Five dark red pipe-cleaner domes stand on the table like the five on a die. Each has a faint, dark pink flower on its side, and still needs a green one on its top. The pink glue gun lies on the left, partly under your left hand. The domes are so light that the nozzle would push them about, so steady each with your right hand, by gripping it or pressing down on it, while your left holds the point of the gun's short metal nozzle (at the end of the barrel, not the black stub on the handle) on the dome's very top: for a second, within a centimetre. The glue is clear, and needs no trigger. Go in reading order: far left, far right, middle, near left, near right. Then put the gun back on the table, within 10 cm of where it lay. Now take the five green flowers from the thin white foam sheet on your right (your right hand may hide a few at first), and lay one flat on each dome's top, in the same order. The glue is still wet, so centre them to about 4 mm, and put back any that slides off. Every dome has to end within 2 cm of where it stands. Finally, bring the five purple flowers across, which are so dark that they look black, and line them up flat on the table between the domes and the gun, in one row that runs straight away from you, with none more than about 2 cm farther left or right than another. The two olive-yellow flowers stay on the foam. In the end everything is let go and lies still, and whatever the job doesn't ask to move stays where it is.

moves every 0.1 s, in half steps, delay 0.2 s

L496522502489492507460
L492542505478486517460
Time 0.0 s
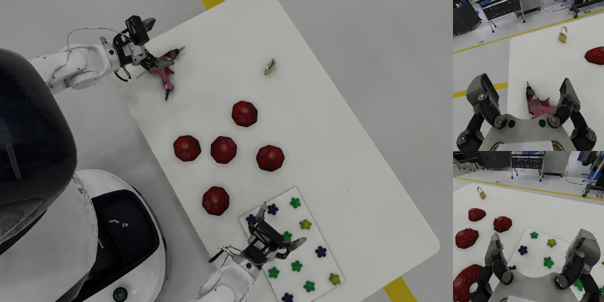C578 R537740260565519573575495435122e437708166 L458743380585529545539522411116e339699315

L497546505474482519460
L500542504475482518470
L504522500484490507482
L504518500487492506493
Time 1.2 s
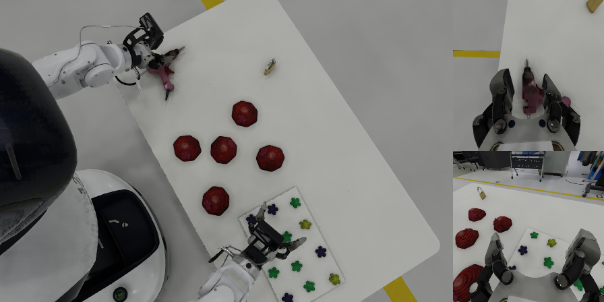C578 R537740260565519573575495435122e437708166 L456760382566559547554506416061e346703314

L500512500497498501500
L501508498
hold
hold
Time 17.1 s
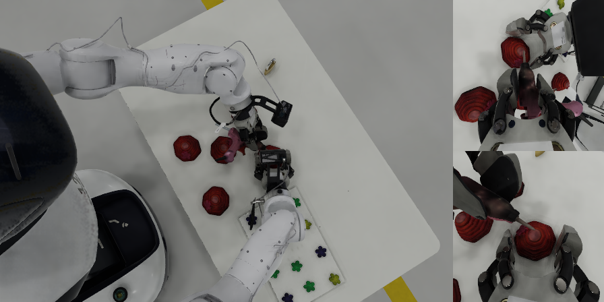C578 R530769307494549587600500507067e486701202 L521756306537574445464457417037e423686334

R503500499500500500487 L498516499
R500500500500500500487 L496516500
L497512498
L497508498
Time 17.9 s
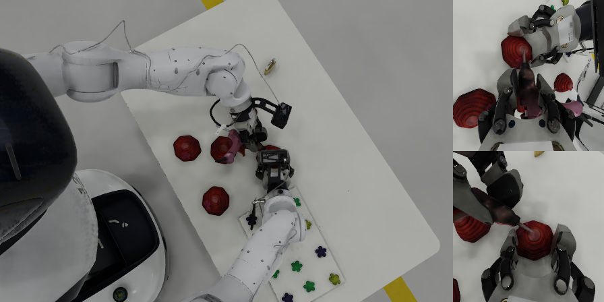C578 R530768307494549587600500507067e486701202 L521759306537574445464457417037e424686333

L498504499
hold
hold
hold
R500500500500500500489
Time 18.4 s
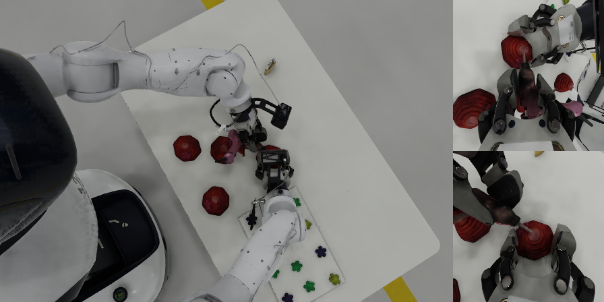C578 R530769307494549587600500507066e486701202 L521759305537575445464457417037e424686332

R500500500500500500489
R500500500500500500489
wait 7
R500500500500500500514 L500496500
L500494500
R500500500500500500528 L499488502
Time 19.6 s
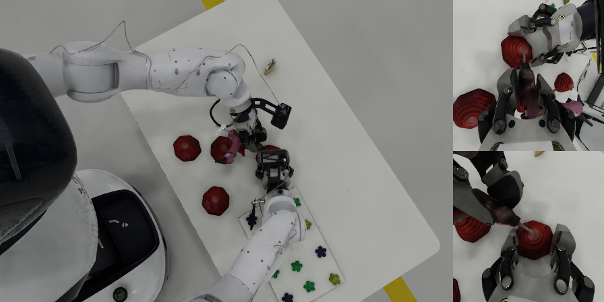C578 R530769307494549587600500507072e486701202 L521759305537575445464457417037e424686333

R500500500500500500520 L498482503
R495474501500500500512 L491462504
R489450503 L482446506
R473434507 L462446512
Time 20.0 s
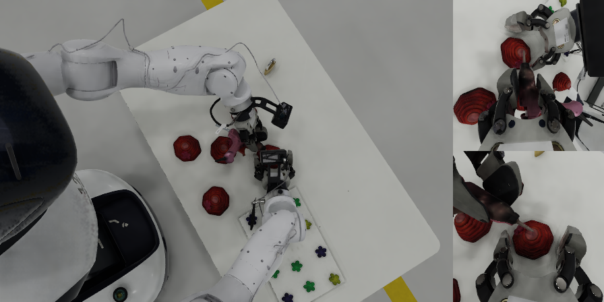C578 R529767307494550587600500507095e486701200 L521755305536575445464457417037e421686335

R453434509 L443452517498502499490
R440454510e487506457 L432474519
R439472512e486506468 L433488522500502500490
R434494509 L429500520502504501490
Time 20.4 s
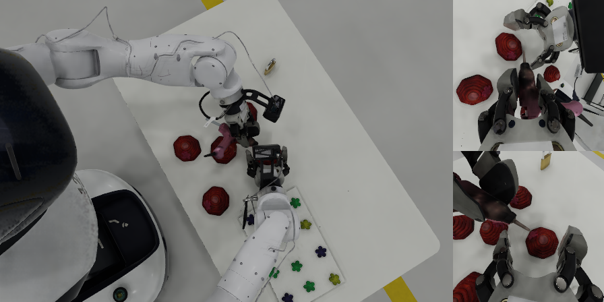C578 R521755308495549587600500506095e482703191 L510744307536574444462456418037e409689343

R433498511 L431502521
R435502507 L429506520499502502490
R440502506 L435506519499504502490
R460502504 L457506513
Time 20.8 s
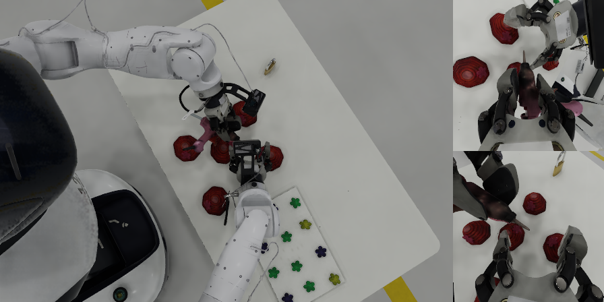C578 R508754310495549587600500506095e479705187 L497744310535574443460457419037e398690348

R470504503 L465504511
R470506503 L464502509
R466508505 L466504510
R471504506 L471504508500502500490
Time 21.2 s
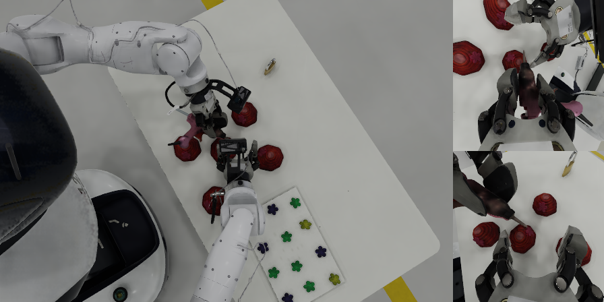C578 R502755311495549587600499506095e476707186 L490745312534575443459457420037e391690351

R481502505 L481504505
R486504503 L485504505
R486506503 L485504505
R484506504 L484504504
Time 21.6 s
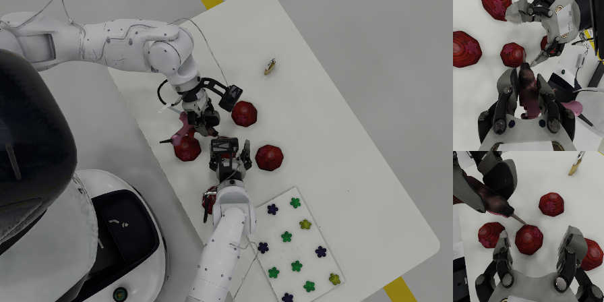C578 R499756311494549587600500507095e475707185 L487745313533575442458457420037e388690352

R484506504 L484504504
R484506504 L484506504
R488504504 L489504503
R493500503 L495502501
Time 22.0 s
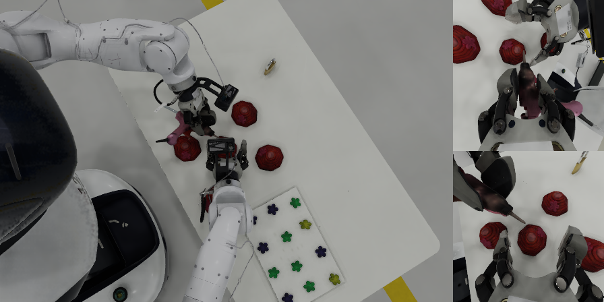C578 R496757311495549587600499507095e474708185 L484746314533575442458457420037e385690352

hold
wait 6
R499518506 L504510498
R499538509 L509522494
R500548504 L508534491
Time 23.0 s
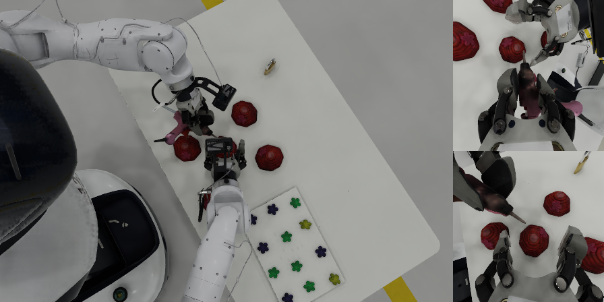C578 R495759313494548587600500507095e473708187 L484748314534574442458457420037e385691352

R502542501 L507534488
R502526501 L503524490
R503520499 L502520492
R503518499 L503522495
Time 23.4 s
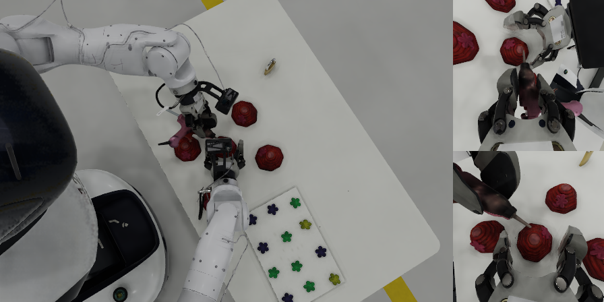C578 R495766313494549587600500507095e473709189 L486753313534574442458457420037e387692350

R501516498 L500518496
R500506500498500499460 L500516496
R500502500500500500460 L499516497
R502500501500500500471 L499514497
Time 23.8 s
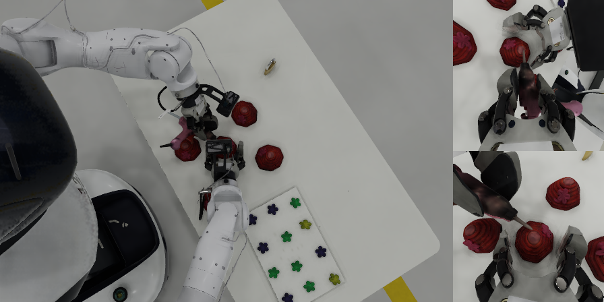C578 R495768313494549587600500506074e472709190 L486756313534574442458457420037e388693349

R501502498500500500489 L499514497
R501502498500500500492 L500514496
R501502498498500499492 L498514496
R501502498498500499492 L498512496
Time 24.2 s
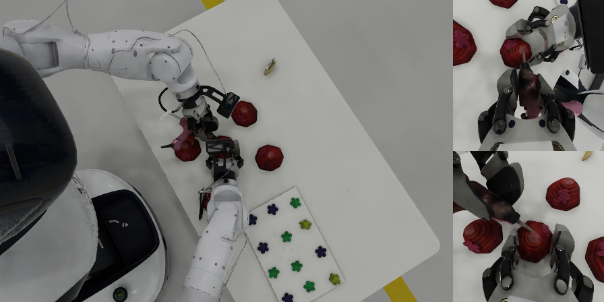C578 R495768313494549587600500506063e472709190 L486758313534574442458457420037e388693349

L498510496
L499506497
L499504497
hold
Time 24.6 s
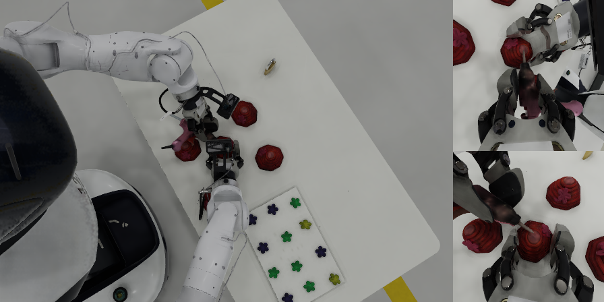C578 R495769313494549587600500507063e472709190 L486759312534574442459457420037e388694348

hold
hold
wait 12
R500500500500500500514 L500496500
L500494500
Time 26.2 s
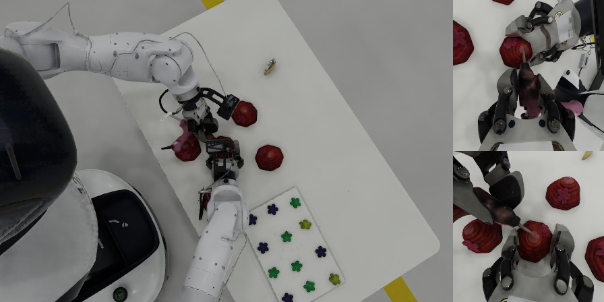C578 R495768313495549587600499506064e472709190 L486759312533575442458457420037e389694348

R500500500500500500530 L500486500
R500500500500500500523 L499480502
R495476501500500500513 L492460505
R490452501 L487444506
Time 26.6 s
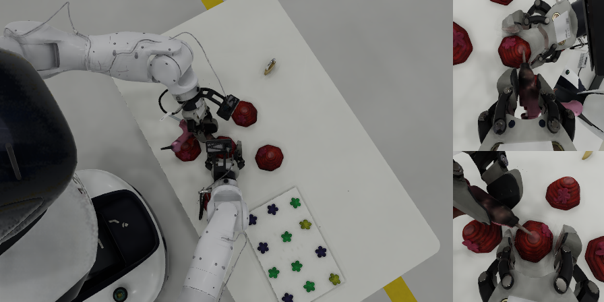C578 R495768313495549587600499506093e472709189 L486758311533575442458456420037e387693349

R472434504 L467444508
R455430501 L445452509
R441450501 L433472511
R441472501 L432486512
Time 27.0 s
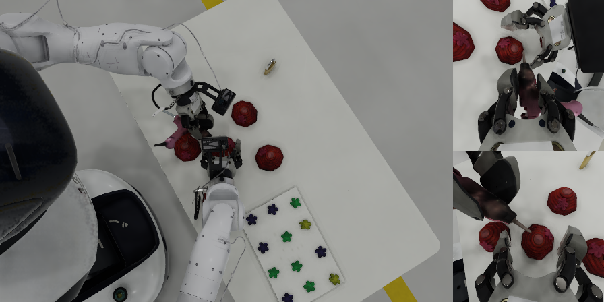C578 R490758313495550586600499506095e471709186 L480746312534574442458456420037e381690353

R439492500 L431498509
R442498500 L435502510
R460500501 L455504505
R466500503 L462504505
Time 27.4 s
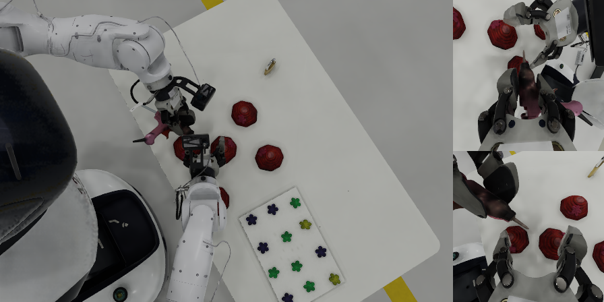C578 R479755313495550587600499506095e467710183 L468744314534574442458457420037e370686356

R468502502 L466502503
R466504503 L466504505
R472502504 L472504504
R482500503 L480502502
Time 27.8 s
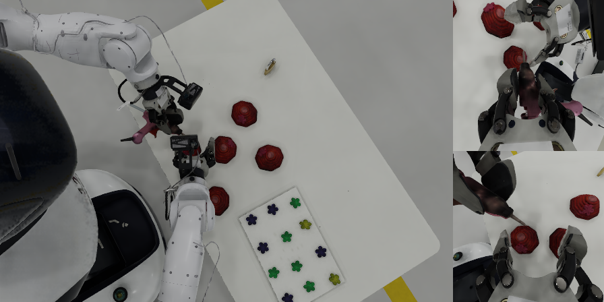C578 R473756313495550587600499506095e465711182 L461745314533574442458457420037e363683357

R485500502 L485502502
R486502503 L486504501
R484504504 L485504502
R485504502 L483504501
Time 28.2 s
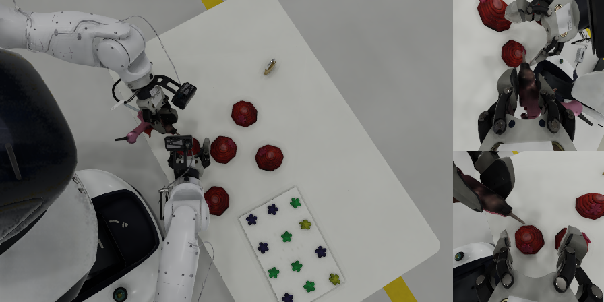C578 R470756313495550587600499506095e463711181 L458746315533574442458457420037e360681357

R485506502 L485504502
R489504503 L490504501
R495502501 L495502501
hold
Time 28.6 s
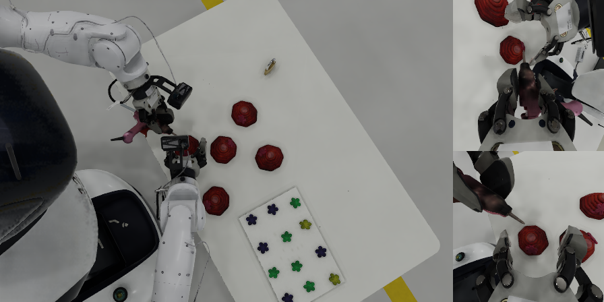C578 R468757313495549587600499507095e462711182 L456747315533575442458457420037e359681357

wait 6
R500518504 L505510496
R499538509 L509522494
R499546506 L511532490
R498540503 L511532490
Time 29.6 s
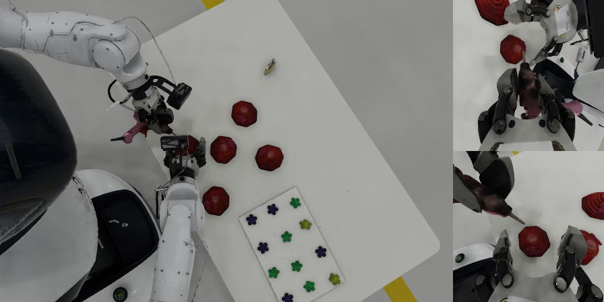C578 R468761314495549587600500506095e462712183 L456749315533575443458457420037e359682357

R500524500 L509520494499502502490
R500518500 L506518494
R501516503 L507520497
R499514502 L504516498
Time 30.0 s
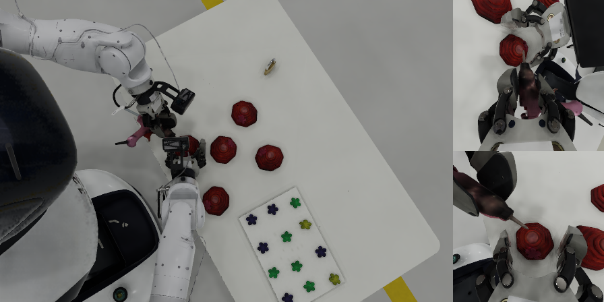C578 R468767314495549587600500506095e461712185 L457754314533575442458457420037e361685355

R500506500500498500460 L504512498
R500500500502498501460 L504514498
R500498500500500500471 L502512497
R503500499498500499487 L501512498
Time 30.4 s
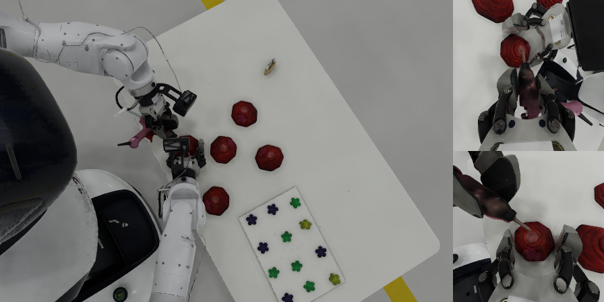C578 R467768314494549587600500507067e461713186 L458757313532575442458457420037e362686354

R500500500500500500487 L501512498
R500500500500500500487 L501512498
L499512497
L499508497
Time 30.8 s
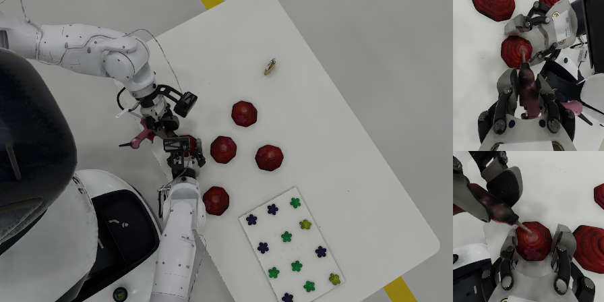C578 R468768314494549587600500507068e461713186 L458759313533575442458457420037e363687354

L499504497
hold
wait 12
R500500500500500500509 L500496500
L500494500
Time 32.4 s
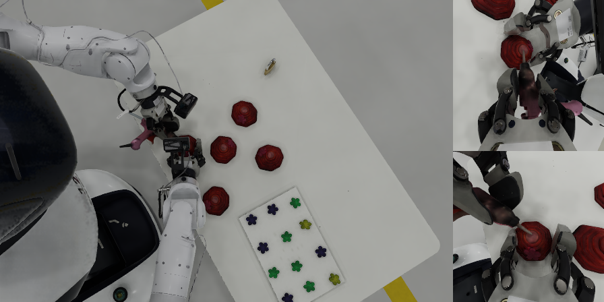C578 R467768314494549587600500507067e461713186 L458760313532575442458456420037e363687353

R500500500500500500529 L502486501
R500500500500500500528 L501480503
R504472493500500500519 L507462497
R507444488 L508446491
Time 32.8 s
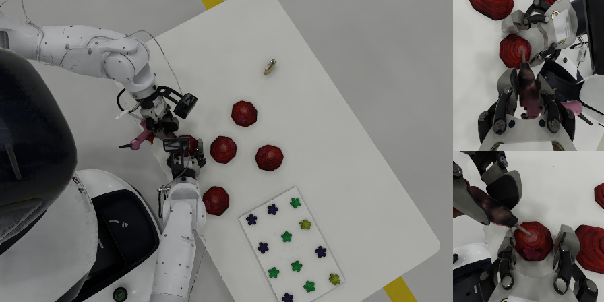C578 R467768314494549587600500507091e462712184 L458758313532575442458456421037e363687354

R520430470 L519440472
R528434454 L526446457
R534460444 L531460446
R533478445 L531476442
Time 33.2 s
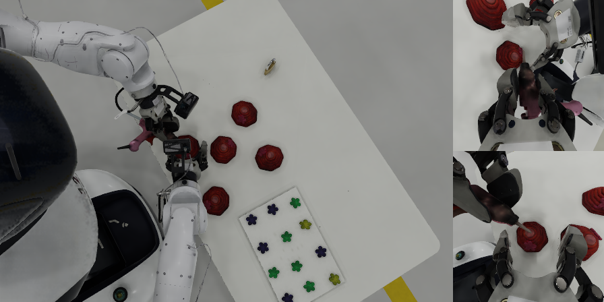C578 R471757308494550587600500507095e464710178 L461748308532575443459456420037e364686355

R533494443 L531488442
R533496443 L532492440
R534498441 L530494439
R534498441 L530494439
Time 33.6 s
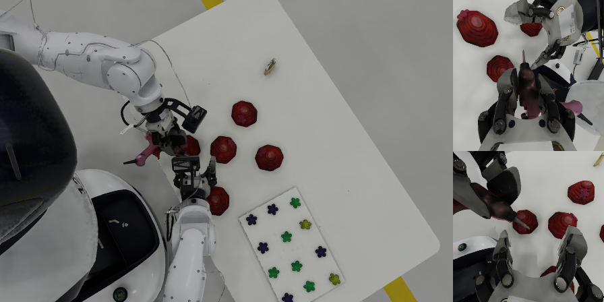C578 R477755296494549587600500507095e467704167 L466745297532575443459456420037e370690352

R534500441 L530496439
R532502444 L529496445
R521502466 L520496463
R517502473 L518498471e516518477
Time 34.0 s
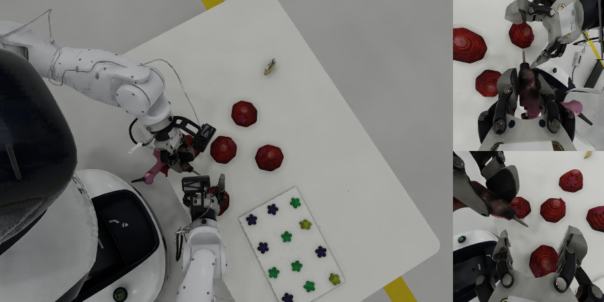C578 R484755284494549587600500507095e469698159 L472745286532575442458456420037e376695347

R515502472 L516502474e515518479
R519506469 L513500471
R515506476 L510502476
R512504484 L508502484
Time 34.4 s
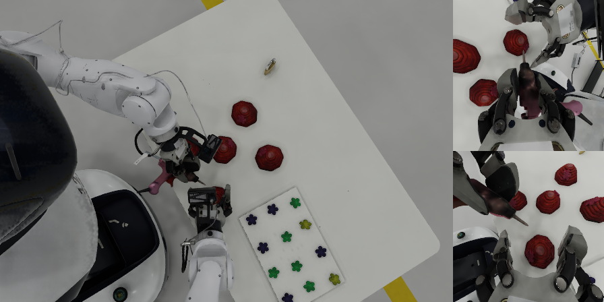C578 R487755278494549587600500507095e470694154 L475745280532575442458456420037e380698344

R508504486 L507502488
R508506486e491500495 L508504491
R508510486e491500495 L509504489
R509508489 L507502488
